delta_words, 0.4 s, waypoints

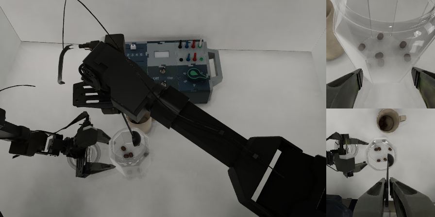R -90 546 287, 1 99 13, 100 -2 7, 2. L -153 813 278, 80 59 4, 7 -3 -100, 66. Camera 869, 0 88 47, 100 0 0

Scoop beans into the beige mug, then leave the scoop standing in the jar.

R right 4 up 13 near 6 tipaway 2 cw 1 tipleft 1 close 2 L right 0 tipaway 0 open 1
